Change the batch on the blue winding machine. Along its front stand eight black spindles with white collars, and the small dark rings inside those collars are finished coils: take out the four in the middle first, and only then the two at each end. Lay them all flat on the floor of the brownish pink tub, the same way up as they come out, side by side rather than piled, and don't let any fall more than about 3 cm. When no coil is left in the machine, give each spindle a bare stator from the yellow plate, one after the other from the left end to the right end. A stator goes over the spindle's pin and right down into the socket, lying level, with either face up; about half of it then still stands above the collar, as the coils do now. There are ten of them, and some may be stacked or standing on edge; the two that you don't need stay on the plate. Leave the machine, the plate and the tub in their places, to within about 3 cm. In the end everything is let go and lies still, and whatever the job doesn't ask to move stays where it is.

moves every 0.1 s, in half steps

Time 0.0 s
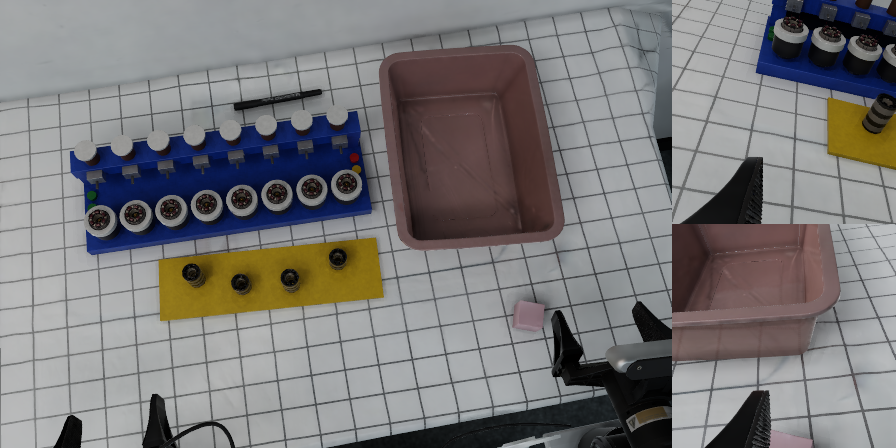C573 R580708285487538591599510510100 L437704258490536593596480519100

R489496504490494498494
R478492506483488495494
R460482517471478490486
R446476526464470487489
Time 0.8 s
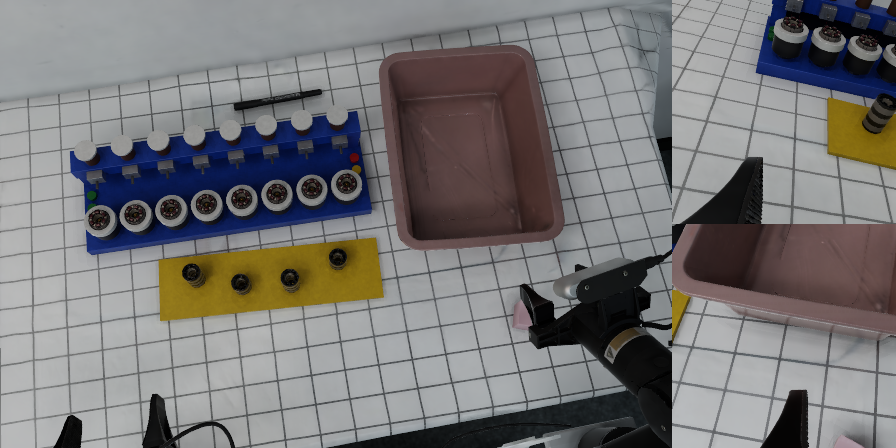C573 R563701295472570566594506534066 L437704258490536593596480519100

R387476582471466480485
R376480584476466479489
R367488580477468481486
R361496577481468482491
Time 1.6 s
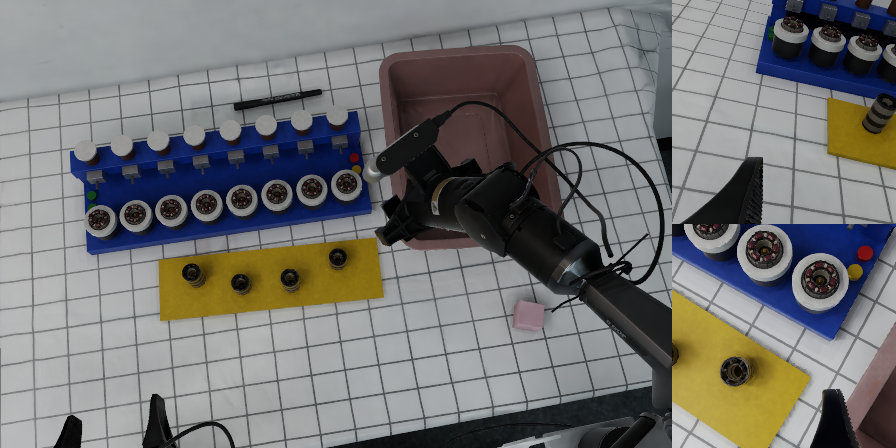C573 R517701320469588535577502564041 L437704258490536593596480519100

R347524532490472486500
R349528522492472486500
R363532512494474489500
R376536509496478491500
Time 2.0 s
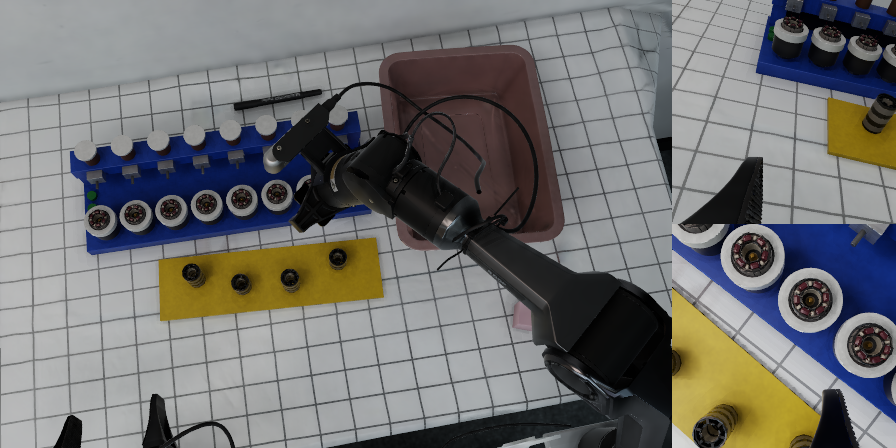C573 R491706325469592526567501574041 L437704258490536593596480519100

R414534514497486493500
R446528518499492496500
R475516514
R490504508
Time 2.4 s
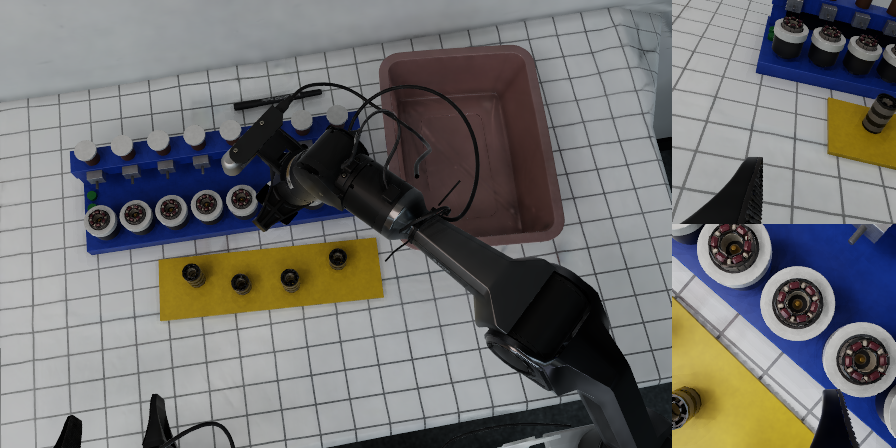C573 R482711327470593523564501577041 L437704258490536593596480519100

R497498504
R500496502
hold
hold
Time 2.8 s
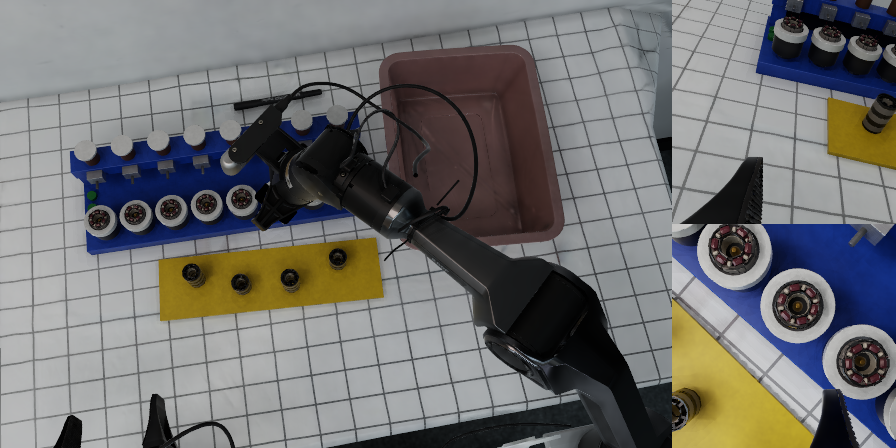C573 R482711327470593523564501577041 L437704258490536593596480519100

R495508505
R490520510502498498500
R485542515501498496500
R481556517
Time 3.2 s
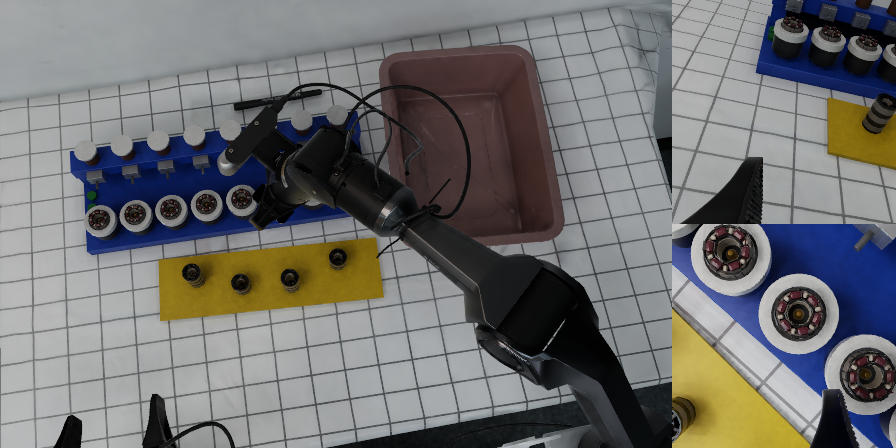C573 R480715328471593523563501578041 L437704258490536593596480519100

R485550513
R492536511
R494514509506498501500
R497506506
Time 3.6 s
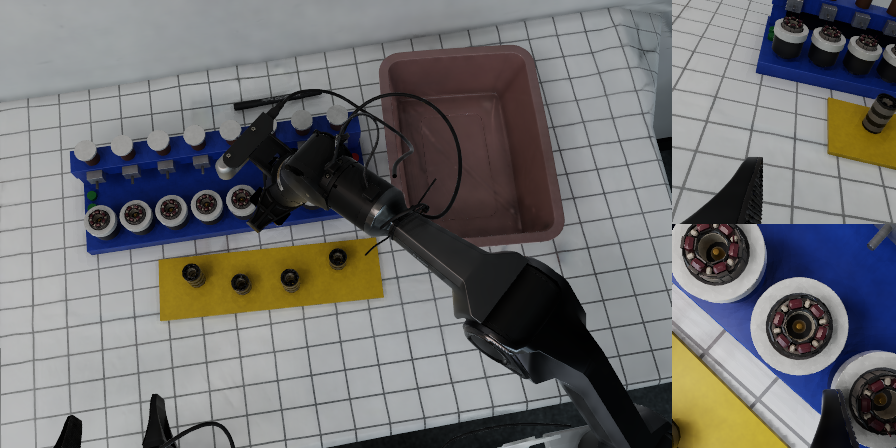C573 R479721329472593523563500578041 L437704258490536593596480519100

R499504504
R499504504
R499504504
R499504504
R500504502
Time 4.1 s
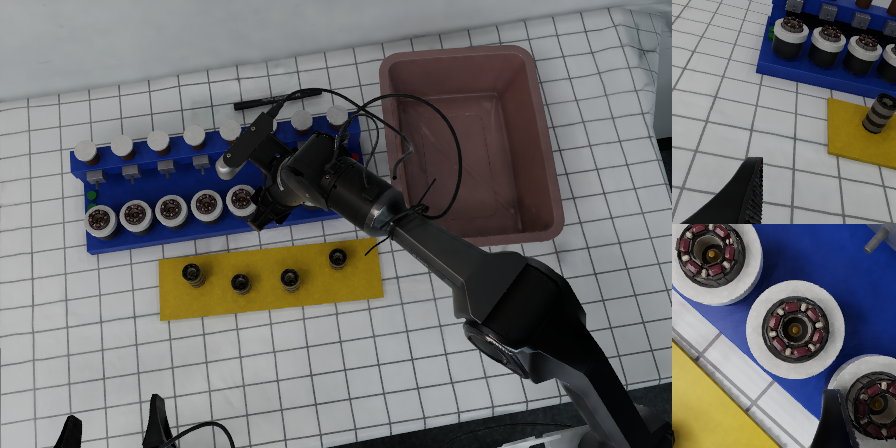C573 R479721330472593524563499578041 L437704258490536593596480519100

hold
hold
hold
hold
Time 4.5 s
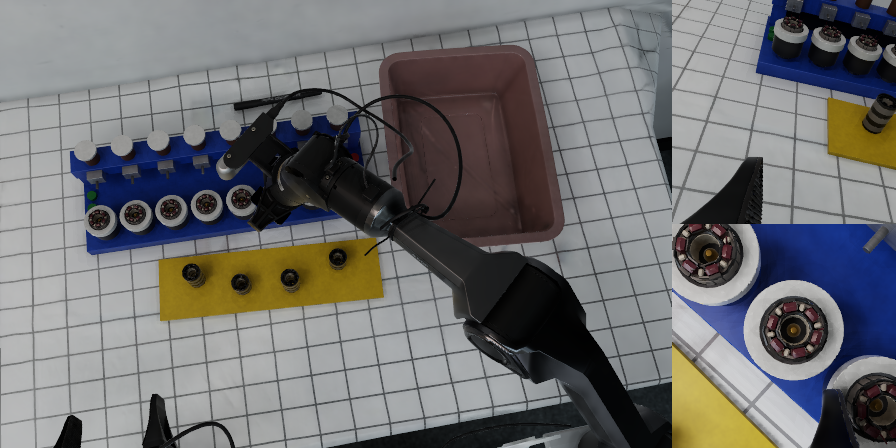C573 R479721330472593524563499578041 L437704258490536593596480519100

R498500498500500502473
R500500498500500502473
R500498500500500500486
R500498500498500500490
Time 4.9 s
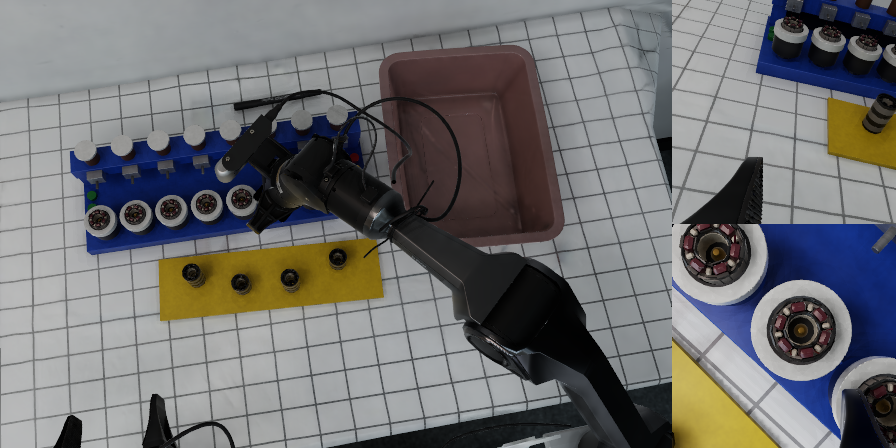C573 R479721329472593524562499579025 L437704258490536593596480519100

R502498500498500500490
R502498500498500500490
R500478500
R500460500
R508422502505500507490
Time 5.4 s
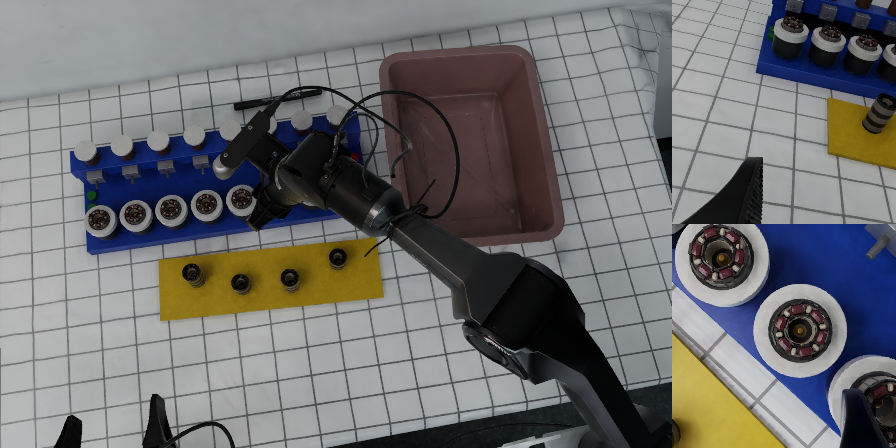C573 R479719329472593524562499579025 L437704258490536593596480519100

R514396503510500514490
R566408507510508512490
R617432508505514507490
R652466513500520502490
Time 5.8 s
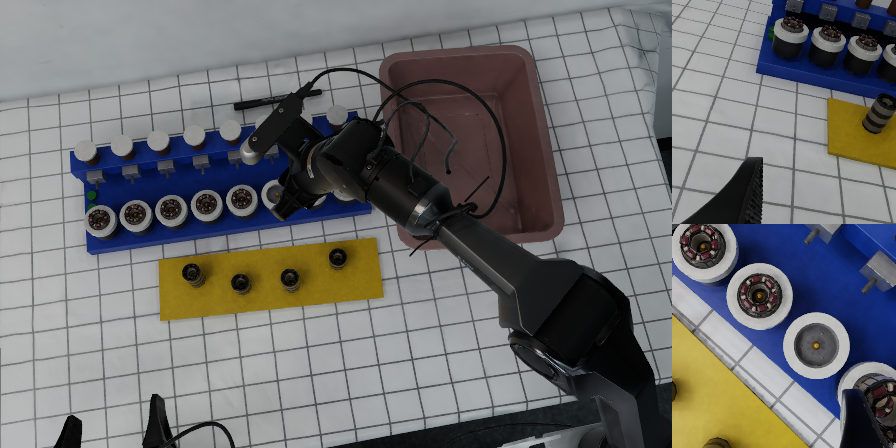C573 R488706329469591528564498577025 L437704258490536593596480519100

R662486517498520500490
R662494515498520500490
R661496512500518500490
R653504511500520500490
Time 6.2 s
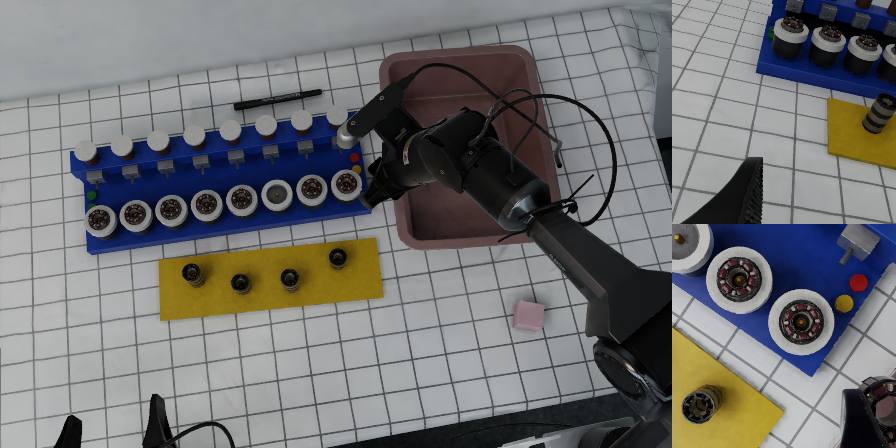C573 R520706332476593528574499568025 L437704258490536593596480519100

R646514512498522498490
R622544511500516500490
R604570510502508502490
R560596505
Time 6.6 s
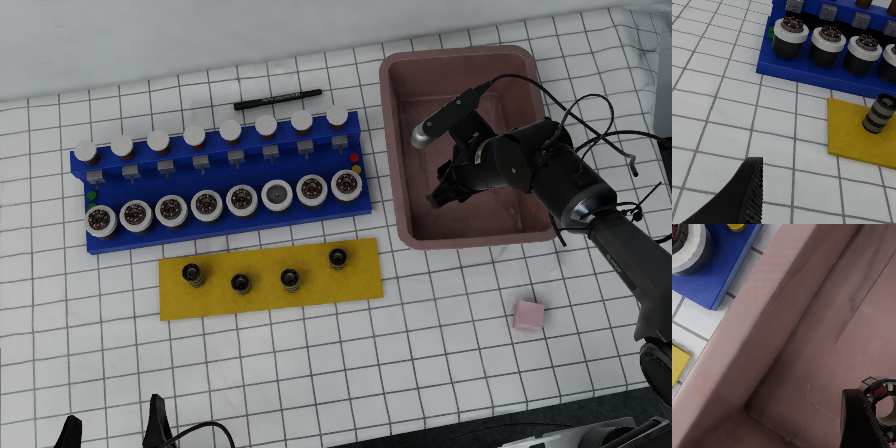C573 R541714333479594528579499561025 L437704258490536593596480519100

R526608505
R503596507
R497586506
R497562504
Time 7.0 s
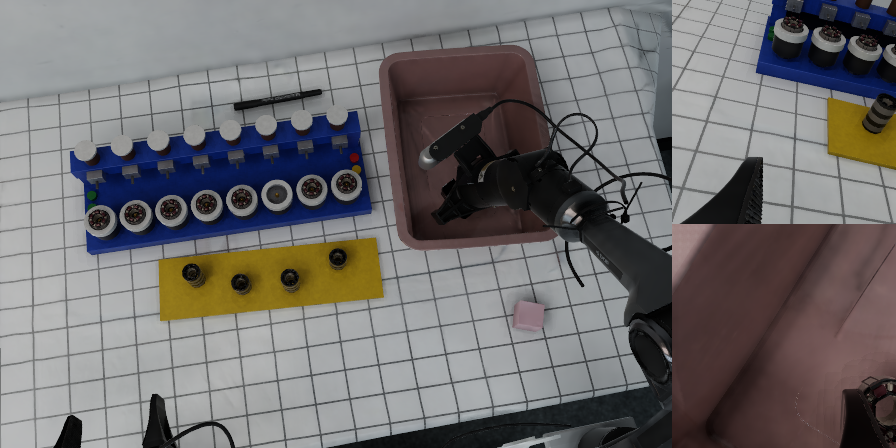C573 R543728332478593529579499562025 L437704258490536593596480519100

R497544504
R498526502
R498514502
R498508500
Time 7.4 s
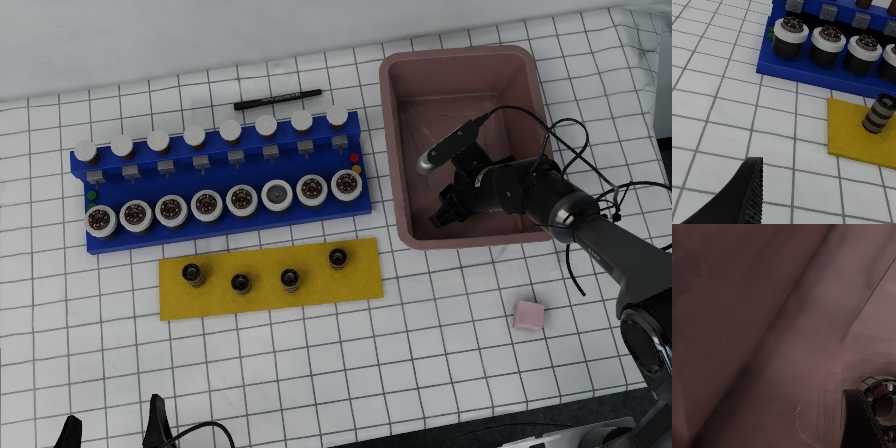C573 R542733333478593530579499562025 L437704258490536593596480519100

R500508500
R500508498
R500508498
R500506498
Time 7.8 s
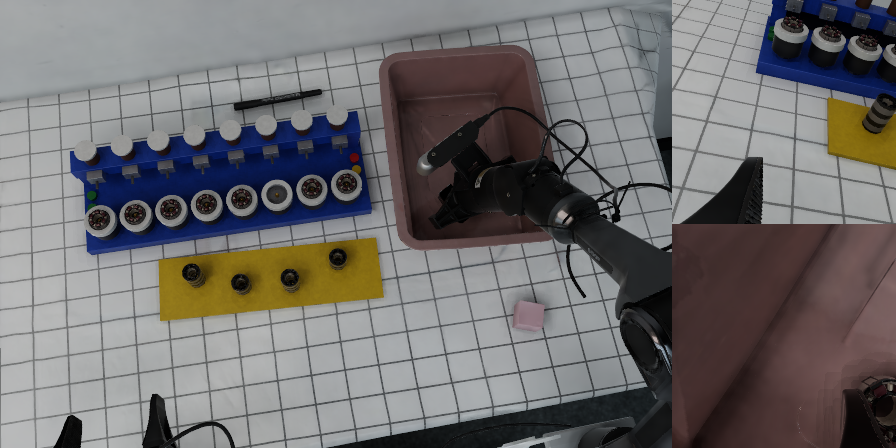C573 R542734333478593530579499562025 L437704258490536593596480519100

hold
hold
hold
hold
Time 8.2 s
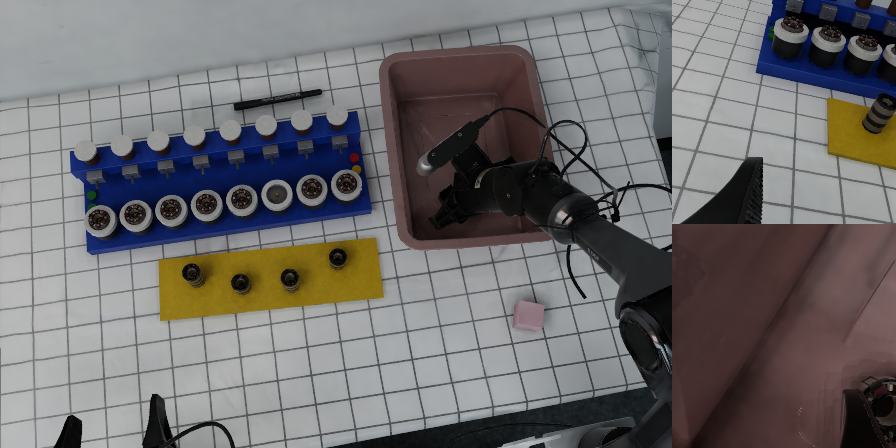C573 R542734333478593530579499561025 L437704258490536593596480519100

R500500500500500500514
R500498500500500500509
R500480500
R500460500
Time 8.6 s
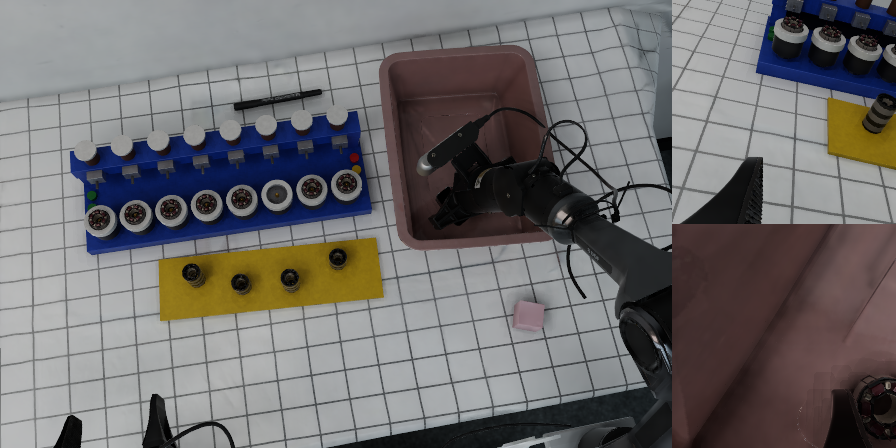C573 R542734333478593529579499561034 L437704258490536593596480519100

R500414500
R500370502
R465354499
R432358491502498498500
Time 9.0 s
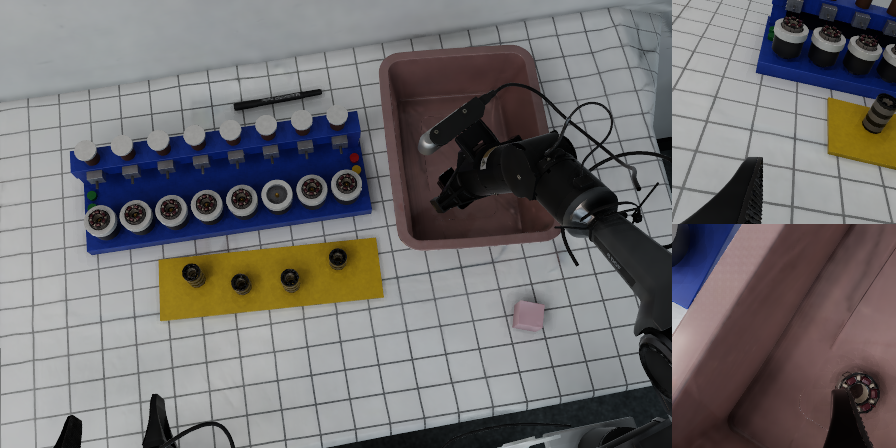C573 R541719334477593530579500561034 L437704258490536593596480519100

R388400481502488500500
R360436475504480503500
R346468475504478503500
R340488475502480502500
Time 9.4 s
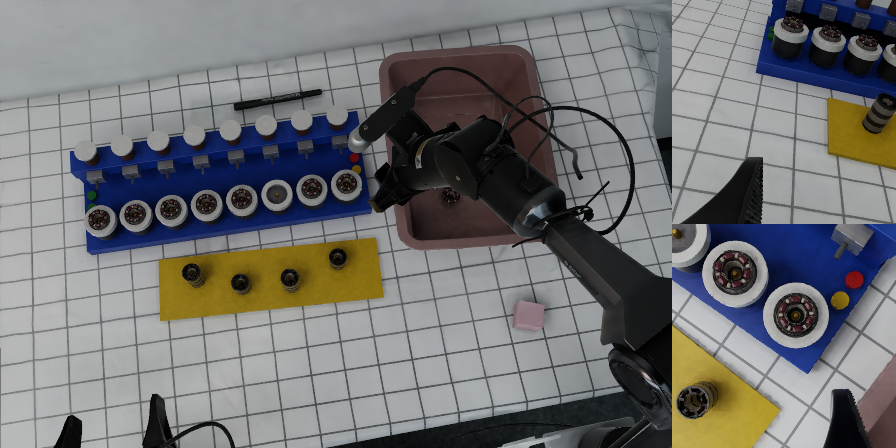C573 R515706330471591529571500571034 L437704258490536593596480519100

R339494477502482502505
R341492478504482503505
R341492478506482501500
R343492480506480501500
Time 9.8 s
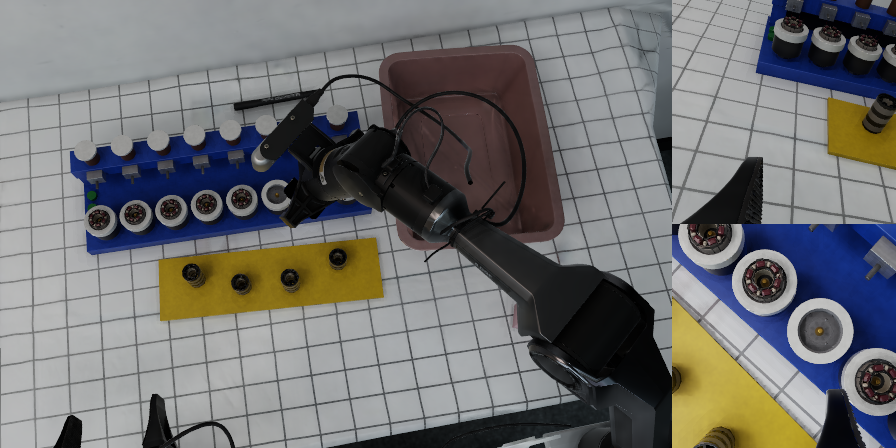C573 R486706327465590527562500579038 L437704258490536593596480519100

R363520490504486501500
R386548501502492500500
R429564509
R464564516
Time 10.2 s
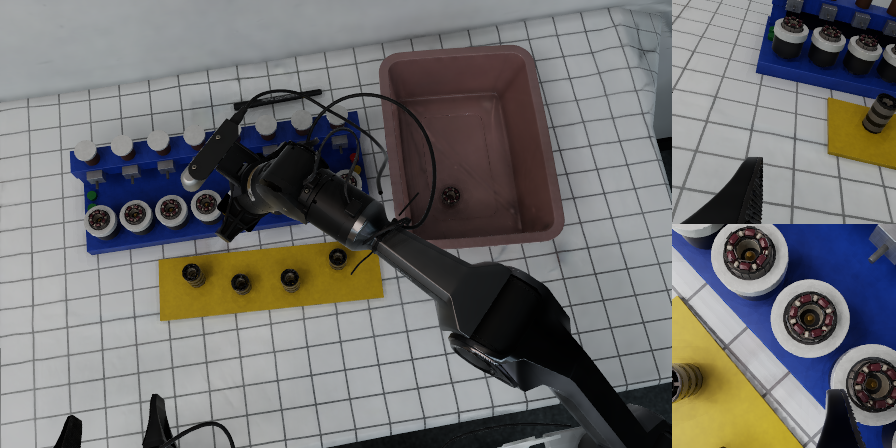C573 R467716326463589525556500583038 L437704258490536593596480519100

R489546514
R495526513
R498506512
R500498508
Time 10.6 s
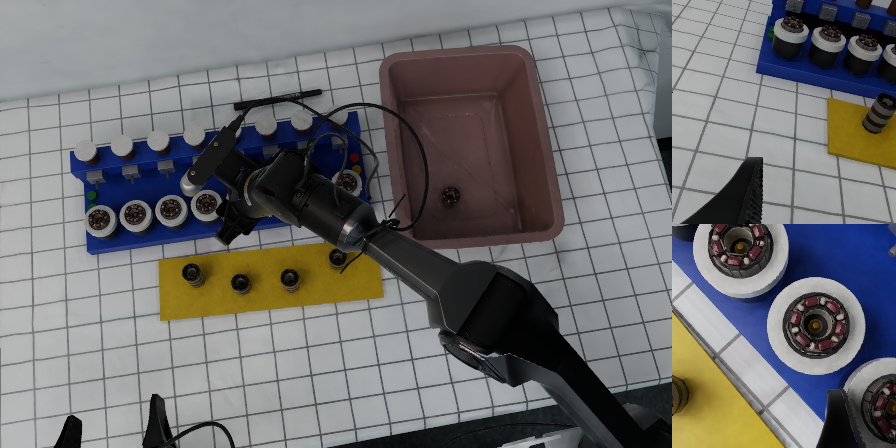C573 R466721327463589525556500583038 L437704258490536593596480519100

R503496505
R505496505
R505496505
R506496503
R506498503
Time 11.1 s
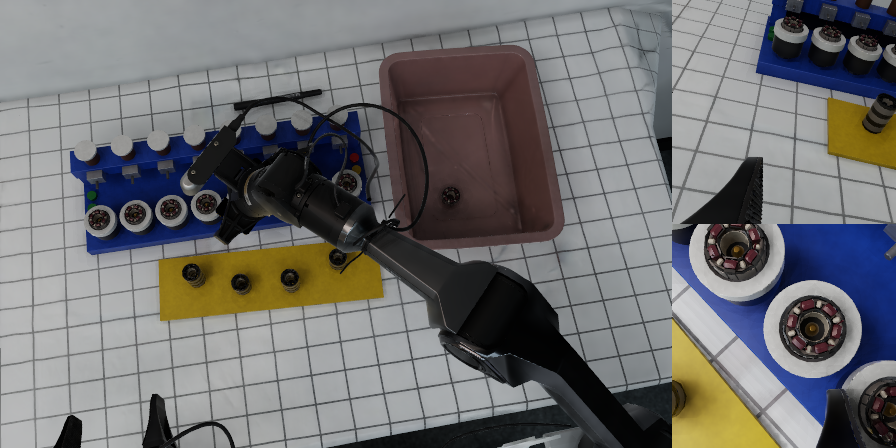C573 R466721327463589526557500582038 L437704258490536593596480519100

R504498503
R504498501
hold
hold
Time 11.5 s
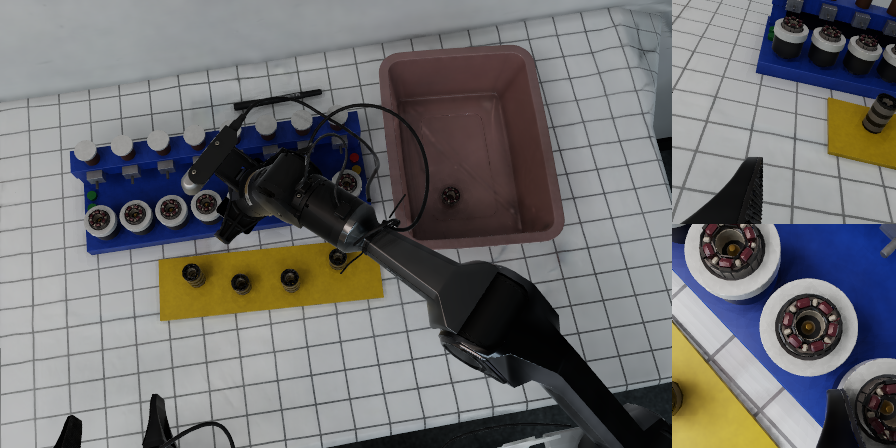C573 R466721327463589526557499582038 L437704258490536593596480519100

hold
hold
R500498500500498500476
R500498500500498500476
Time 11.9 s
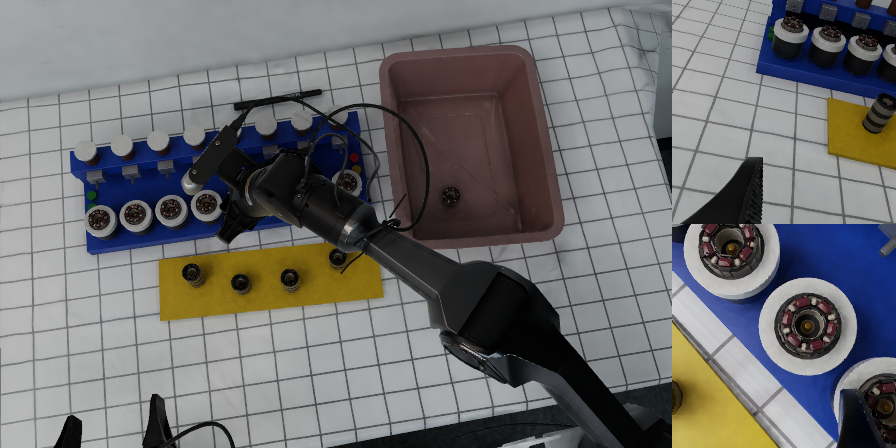C573 R466721327463589527557499582026 L437704258490536593596480519100

R500498500500500500488
R496498497500500500490
R496498497500500500490
R498498498500500500490
R498478500
R500460500
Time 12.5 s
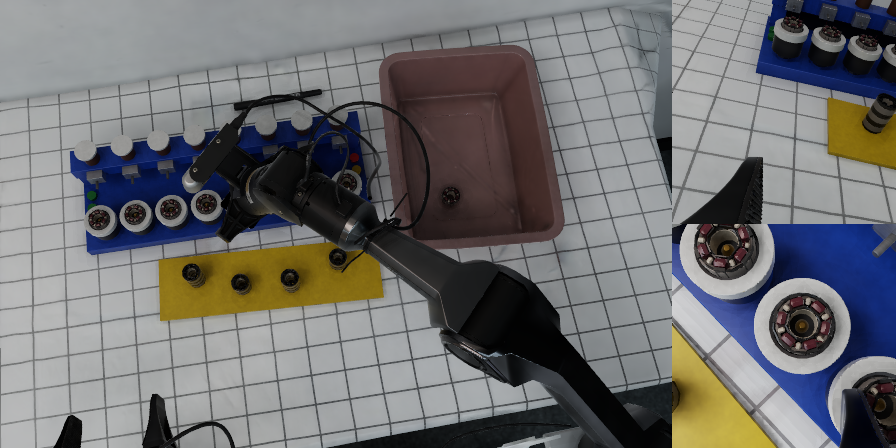C573 R467721328464589527557499582025 L437704258490536593596480519100

R520424490
R541402479
R590412489
R628432504502504502490
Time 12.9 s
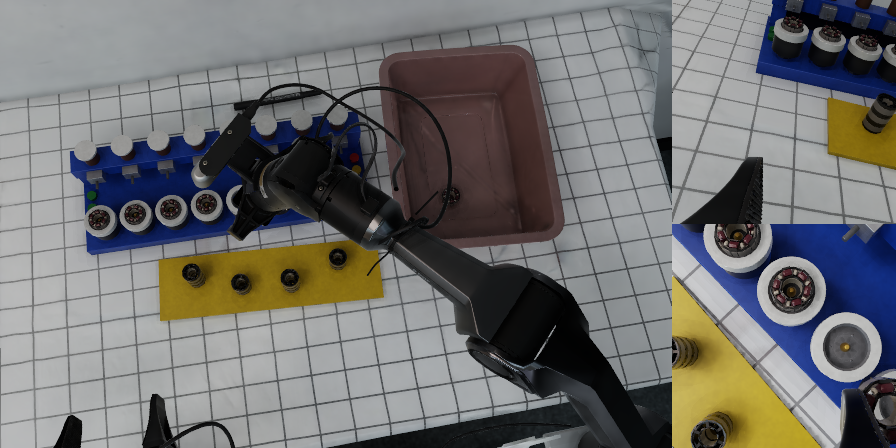C573 R476707324465590526557498582025 L437704258490536593596480519100

R655466530502506502490
R661486543501508504490
R658494545503506505490
R657494542505506505490
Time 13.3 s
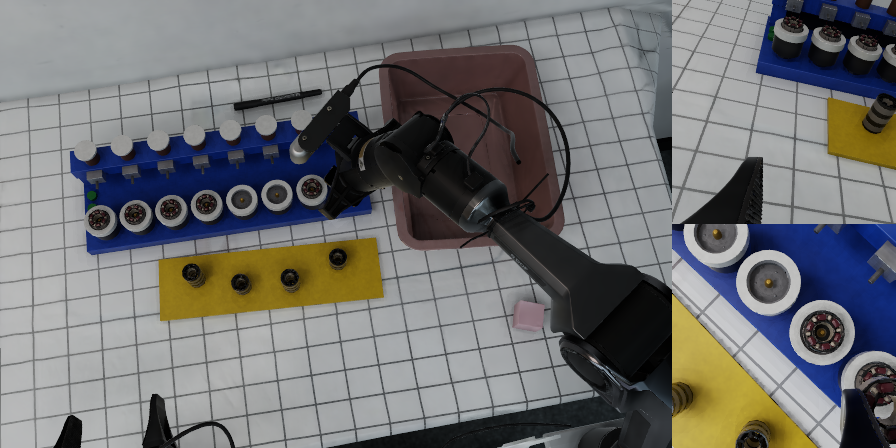C573 R505705330468591526561499579025 L437704258490536593596480519100

R651502541505506505490
R645512540505506505490
R621542535505504505490
R602568532505502505490
